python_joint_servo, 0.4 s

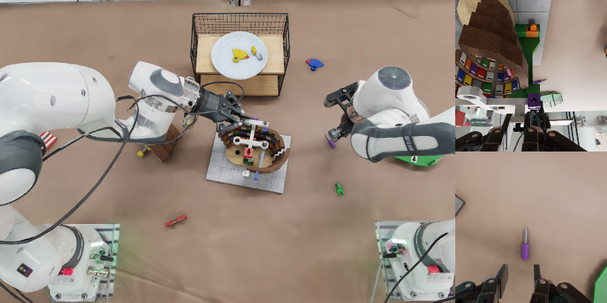R joints 26 -4 5 -157 3 155 2, 338 -315 91, 1 0 -100, 45 -89 0, 32. L joints -36 16 -8 -127 -94 134 -43, 360 -6 183, -17 -84 -52, 98 -20 -1, 14. Camera -41 28 1065, 32 2 -95, -1 -100 -3
right.servo_j([0.451, -0.074, 0.091, -2.745, 0.052, 2.706, 0.036])
right.gripper.move(0.032)
left.servo_j([-0.626, 0.273, -0.137, -2.210, -1.642, 2.343, -0.758])
left.gripper.move(0.014)

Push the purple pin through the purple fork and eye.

right.servo_j([0.447, -0.054, 0.097, -2.731, 0.045, 2.703, 0.047])
right.gripper.move(0.033)
left.gripper.move(0.000)
